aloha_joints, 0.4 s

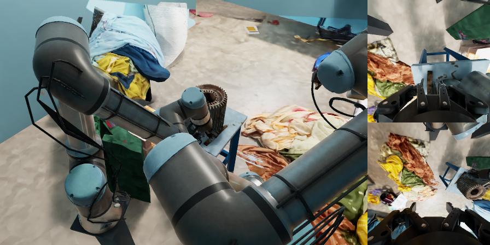R joints 44 -127 110 -94 -71 -41, 369 -371 417, 47 -2 -88, 3 100 0, 88. L joints 32 -82 133 -159 -81 -28, 406 -9 56, 30 -16 -94, 47 88 0, 38. Camera -310 -88 901, 66 17 -73, 25 -97 0
[0.562, -1.426, 2.316, -2.767, -1.407, -0.488, 0.44, 0.766, -2.214, 1.915, -1.640, -1.240, -0.707, 1.00]

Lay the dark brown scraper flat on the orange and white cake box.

[0.579, -1.297, 2.310, -2.893, -1.413, -0.466, 0.43, 0.766, -2.214, 1.915, -1.640, -1.240, -0.707, 1.00]
